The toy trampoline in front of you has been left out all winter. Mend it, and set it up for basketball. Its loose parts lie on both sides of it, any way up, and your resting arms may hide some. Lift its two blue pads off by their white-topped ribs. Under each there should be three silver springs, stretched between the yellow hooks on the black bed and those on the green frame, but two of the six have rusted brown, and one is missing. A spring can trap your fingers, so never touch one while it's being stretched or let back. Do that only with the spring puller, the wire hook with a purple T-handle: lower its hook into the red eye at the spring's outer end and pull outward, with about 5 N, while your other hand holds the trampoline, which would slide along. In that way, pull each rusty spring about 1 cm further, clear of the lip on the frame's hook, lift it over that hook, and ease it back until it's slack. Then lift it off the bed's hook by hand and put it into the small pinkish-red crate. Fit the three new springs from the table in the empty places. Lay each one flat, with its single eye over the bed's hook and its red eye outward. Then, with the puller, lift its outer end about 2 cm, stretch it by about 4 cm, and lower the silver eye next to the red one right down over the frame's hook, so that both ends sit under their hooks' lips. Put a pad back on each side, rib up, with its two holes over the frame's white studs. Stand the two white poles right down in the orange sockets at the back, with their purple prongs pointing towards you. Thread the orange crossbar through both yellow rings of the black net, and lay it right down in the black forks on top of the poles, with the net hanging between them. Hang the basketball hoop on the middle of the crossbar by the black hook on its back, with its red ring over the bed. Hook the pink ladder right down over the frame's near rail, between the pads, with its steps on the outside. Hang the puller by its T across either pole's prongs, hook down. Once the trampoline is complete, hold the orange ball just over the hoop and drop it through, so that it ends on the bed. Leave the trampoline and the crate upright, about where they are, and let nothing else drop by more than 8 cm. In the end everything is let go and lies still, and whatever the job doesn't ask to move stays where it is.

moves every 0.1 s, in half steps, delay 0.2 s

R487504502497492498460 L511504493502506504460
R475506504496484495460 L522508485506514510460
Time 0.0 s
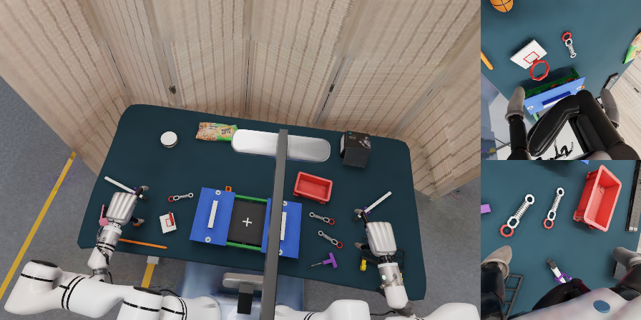C563 R610753317478583551494447584103e628682240 L419757339561575526512458590100e390681268

R460510505492476491466 L536514477507522516468
R452514507490470490483 L543516473509526517485
R447516509490468490495 L549514475511530518495
R445518508488468489500 L550514476510530519500
R443516507488466489500 L551510483510530519500
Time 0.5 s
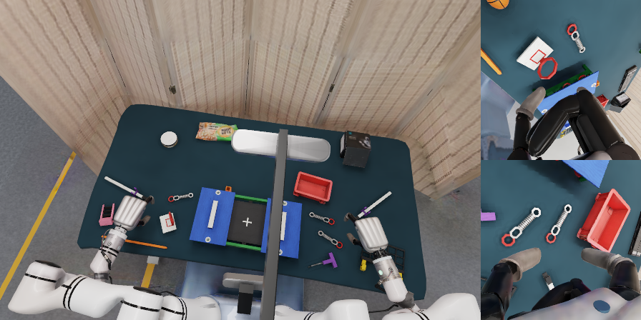C563 R598757318473588538470455584043e627678247 L428760333553582521538455581043e390684269

R445514508488466489500 L551508487511530518500
R448516507489466487500 L551504495511530518500
R448516507489466487500 L553502500510530519500
R447516509488466489500 L553500507512532520500
R447516509488466489500 L552498509512532520500
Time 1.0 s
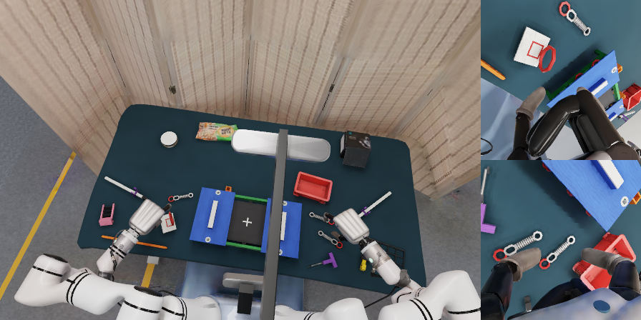C563 R585760320473594523445466576043e625674257 L440762331544588516563457565043e392685274

R447516509489466487500 L552500513511530522500
R447516509489466487500 L553500516509530521500
R447516509491466488500 L553498516510530519500
R447516509491466488500 L553500516512530520500
R443518507489466487500 L554504514512530520500
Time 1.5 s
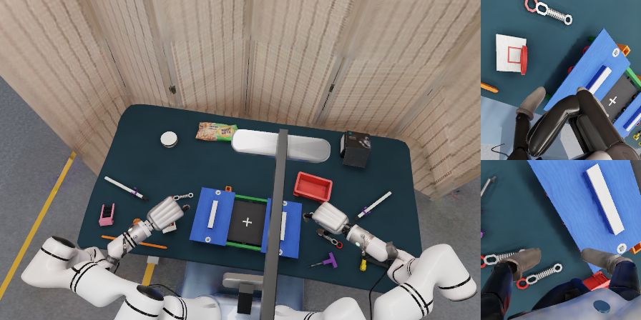C563 R571764322478597505422479559043e619670271 L453762335531594515584465541043e396681283

R445516508491466488500 L552506513512532520500
R445516508490466490500 L551510511512532520500
R445518508491466488500 L551514508511530522500
R445518508491466488500 L552520502511530522500
R450518506490470490500 L550522496510528519500
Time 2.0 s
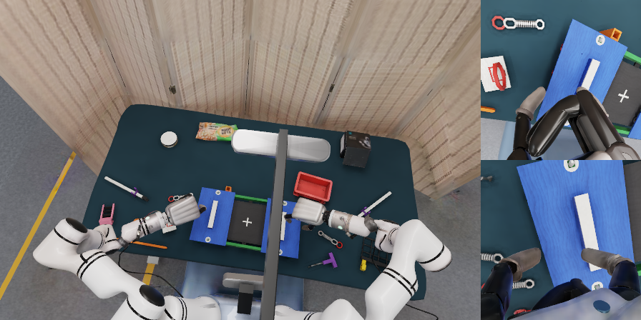C563 R556768325489599489406493533043e608669285 L467764338516597519598481511043e403678293

R469512503497480494500 L532516495505518512500
R480508498499488497500 L524514495504516509500
R489510499497492498500 L524516495506516510500
R487508502497492498500 L526516494506514510500
R488506500499492497500 L521514496504512509500
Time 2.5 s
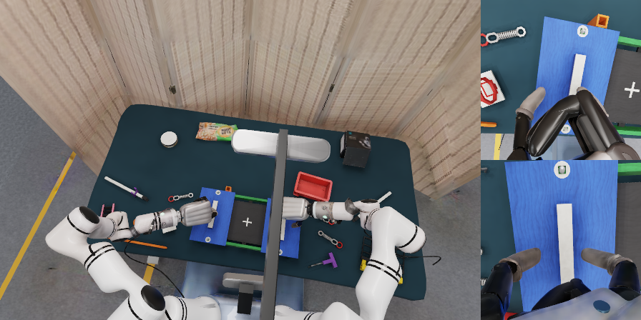C563 R550771326495599484402499520043e600670293 L474768338510597522599491495043e408677299

R492504498 L515508494502508505500
R497502498 L510506494502506504500
L510508494502506504500
L513510493502508505500
L514510496502508505500
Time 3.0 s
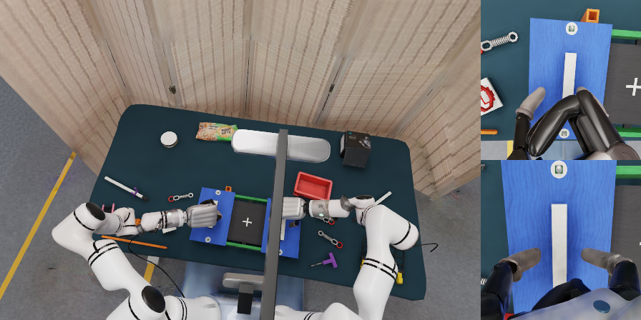C563 R548771326497599484401500517043e597672294 L478770337506597525599497488043e411677301

L514508496502508504500
L506506497501506503500
L502504497
hold
hold
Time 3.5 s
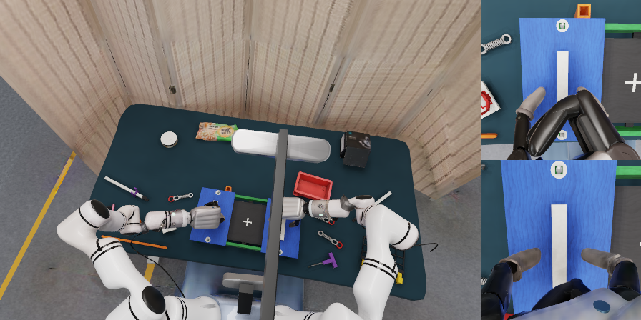C563 R548772326497599483401500517043e597672294 L480771336505597525599500483043e412677303

hold
R497510501
R496520502498500499500
R496522502
R497512501
R498510499
R499512502
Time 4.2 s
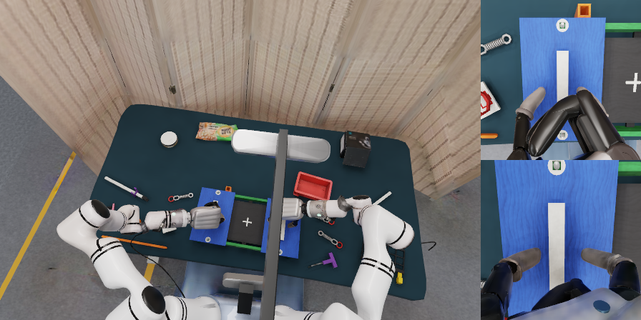C563 R547775326498598483401500517043e596675295 L480771336504597525599500483043e412677303

R496514502
R496512502
R496510502
R498506503
hold
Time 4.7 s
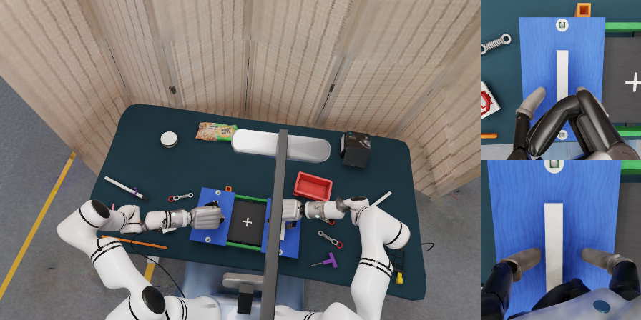C563 R547778326498598482401501517043e596677295 L480772336504597525599500483043e412677303

hold
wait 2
R502502501
R506504501
R507506499
R506508497
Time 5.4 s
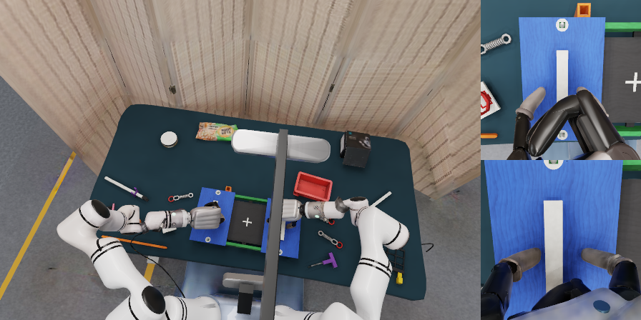C563 R547779327498599483401500517043e596679295 L480772336504597525599500483043e412677303

R507508495
R509508496
R509508496
R509510496
R500500500500500500500
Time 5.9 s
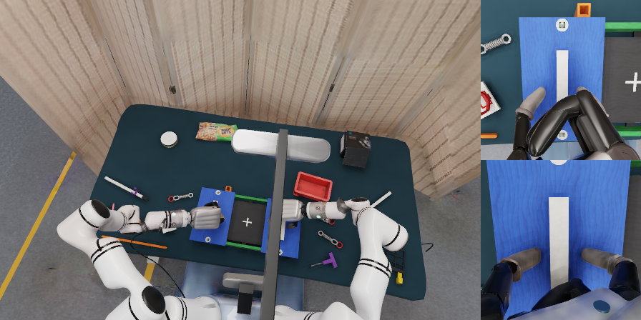C563 R548780327496599483401499517043e596680295 L480772336504597525599500483043e412677303

hold
R502500501
R503498499
hold
hold
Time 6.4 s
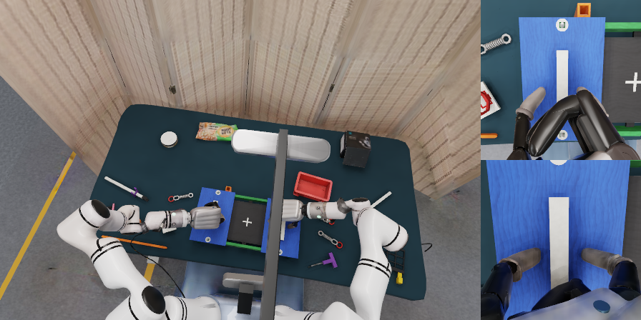C563 R548780327496598483402499517043e596681295 L480772336504597525599500483043e412677303

hold
hold
R503500499 L501510503
R502502497 L501518503
R502502497500500500480 L500526504
R501502498500500500480 L500532504
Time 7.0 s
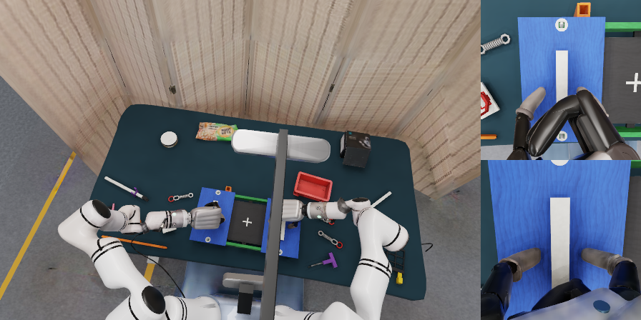C563 R549780326497599483401499517043e596681295 L480773336504597525598500483043e413679303

R503500499500500500473 L500532504
R501500498500500500480 L501526503
R500500500500500500487 L501518503
R500500500500500500487 L501512503
R500500500500500500487 L499504502500500500480
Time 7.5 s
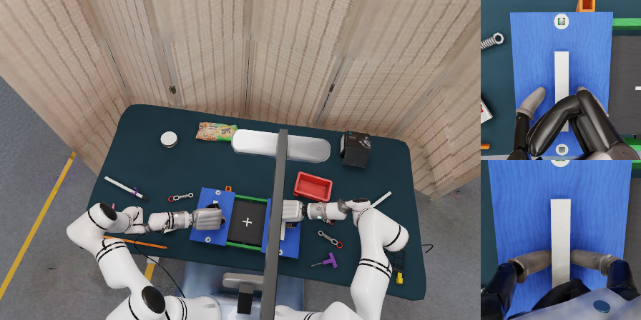C563 R549780326497599483401499517018e597680295 L481780337504597525598500482043e414685304

L497504501502498501480
L497502501500498500494
hold
hold
hold
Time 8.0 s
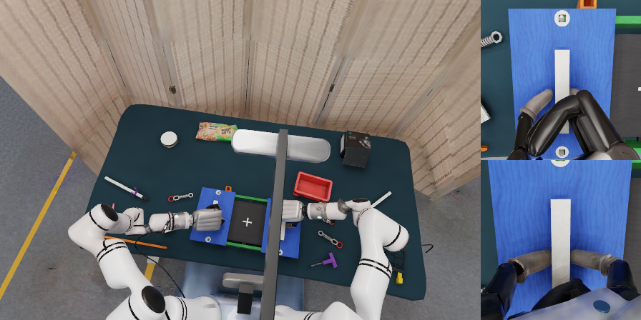C563 R549780326497599483401499517018e597680295 L480781337504597525599500483022e414686304

hold
L501498503500500500479
L500498500500500500479
L499500502502500501487
L499500502502500501487
